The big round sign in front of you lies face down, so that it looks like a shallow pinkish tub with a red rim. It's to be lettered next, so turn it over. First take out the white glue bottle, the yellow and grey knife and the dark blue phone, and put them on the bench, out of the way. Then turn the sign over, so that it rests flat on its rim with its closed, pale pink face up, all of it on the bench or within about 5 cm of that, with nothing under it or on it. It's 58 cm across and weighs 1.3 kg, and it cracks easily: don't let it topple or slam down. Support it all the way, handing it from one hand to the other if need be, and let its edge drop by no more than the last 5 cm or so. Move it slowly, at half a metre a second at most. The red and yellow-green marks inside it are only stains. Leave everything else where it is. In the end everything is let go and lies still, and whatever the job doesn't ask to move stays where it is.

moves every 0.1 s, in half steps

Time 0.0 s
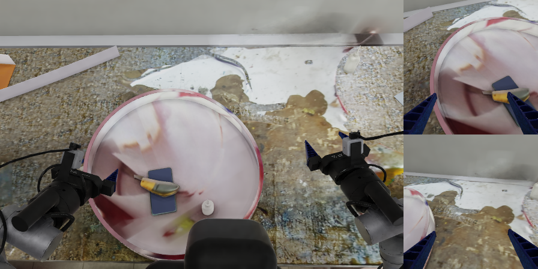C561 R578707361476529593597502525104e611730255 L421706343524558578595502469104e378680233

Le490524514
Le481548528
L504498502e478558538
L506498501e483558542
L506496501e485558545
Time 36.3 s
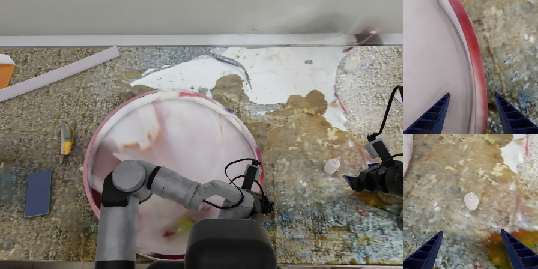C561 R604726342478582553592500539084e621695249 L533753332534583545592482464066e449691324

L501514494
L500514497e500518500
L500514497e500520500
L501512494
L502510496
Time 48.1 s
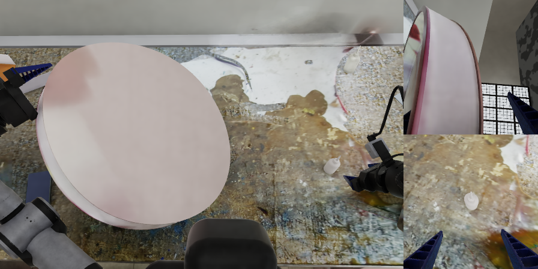C561 R604726342478582553592500539084e621695249 L405660381574505567498400509104e387692297

L481588504488502511500
L491592501488502511500
L496586498489504513500
L506586498491504511500
L510588497491504511500
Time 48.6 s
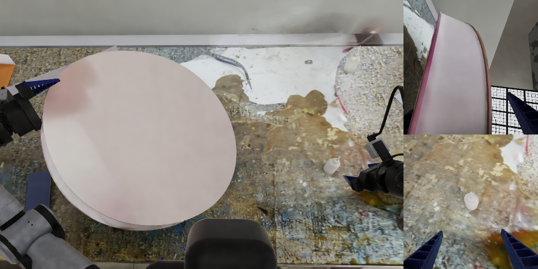C561 R604726342478582553592500539084e621695249 L402678383573514567506401514104e385697295

L517588496491506511500
L518582494491504511500
L524584495491504511500e491544477
L525582494491504509500e493540476
L527586493490504510500
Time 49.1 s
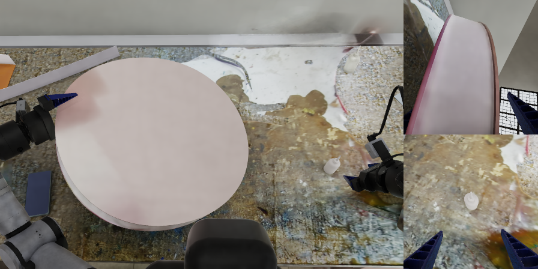C561 R604726342478582553592500539084e621695249 L406695384572522566513403518104e384708291

L533586494491504511500
L531580492493506510500
L533578491491506509500
L534580493491504509500
L536578492491504509500
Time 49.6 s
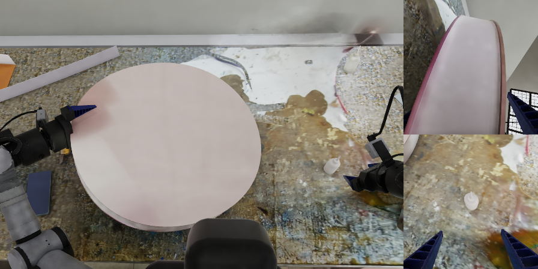C561 R604726342478582553592500539084e621695249 L412711384570529565520404522104e385718287

L533580491491504509500
L533582491493506510500
L535582490491506509500
L533580491491506509500
L532584490491504509500
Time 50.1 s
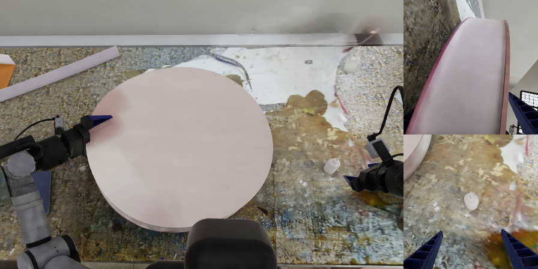C561 R604726342478582553592500539084e621695249 L418728385568536564526407525104e387726285

L529578489491504509500
L528574487493506507500
L525572490493506505500
L521566488494504502500
L516554488494504502500
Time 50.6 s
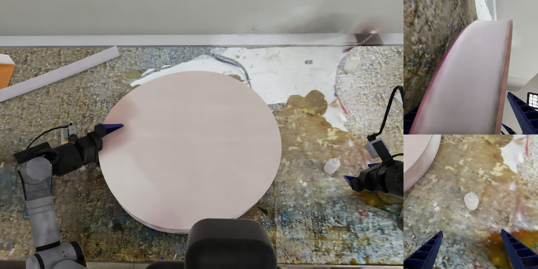C561 R604726342478582553592500539084e621695249 L423742385567539563529408527104e389732282

L503536493495492503500
L490522500492478503500
L478514501493472505500
L471512501493472505500
L469514498493474505500
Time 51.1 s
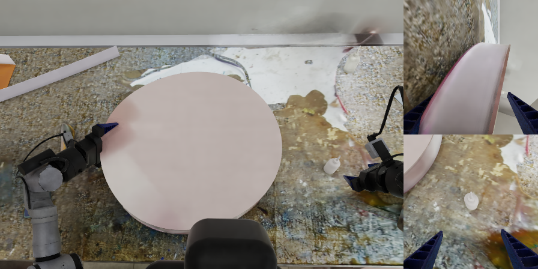C561 R604726342478582553592500539084e621695249 L416744388550542576523409536104e388735275

L466512497493476505500
L467512494495484503500
L471512494495492503500
L478518493494496502500
L482528488491498501500
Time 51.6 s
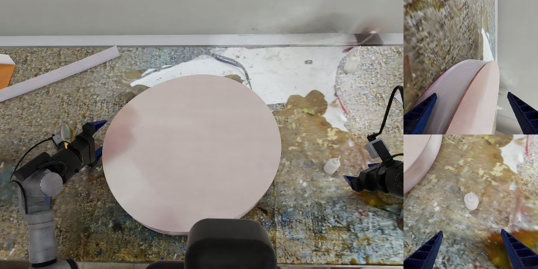C561 R604726342478582553592500539084e621695249 L408742389539542582519409538104e387735272

L483528487491500501500
L486526488492502503500
L489526488492504503500
L491526487493504500500
L492524489493502500500
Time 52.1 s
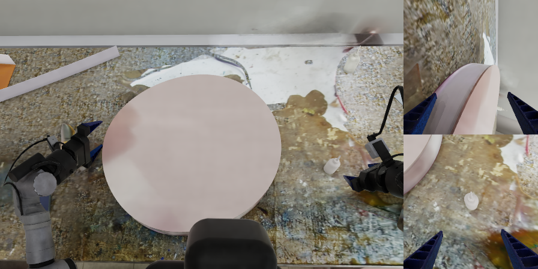C561 R604726342478582553592500539084e621695249 L404742389539542582519409538104e386734272

L492526489491502501500
L493526487491502501500
L497524490494502502500
L502524489494504502500
L502526489493504500500
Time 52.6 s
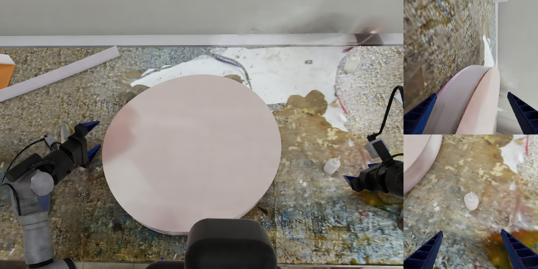C561 R604726342478582553592500539084e621695249 L402743389539542582519409538104e386733272

L505526489491502501500
L505524489491502501500
L506524488494504502500
L503518493
L502512496
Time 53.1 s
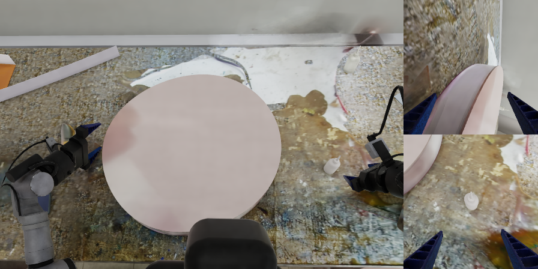C561 R604726342478582553592500539084e621695249 L403745388539545580520411540104e386734272

L502506496
L500504497
hold
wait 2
L497488500
L493478500
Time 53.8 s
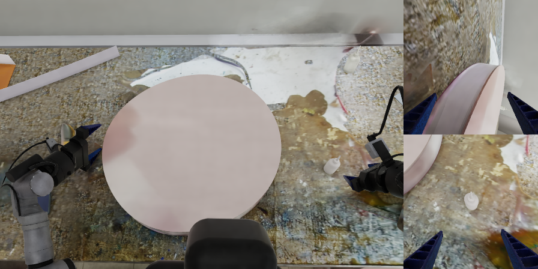C561 R604726342478582553592500539084e621695249 L402745387539546580520411541104e386733272

L481444501
L474424501
L474414501
L478422501
L484444502
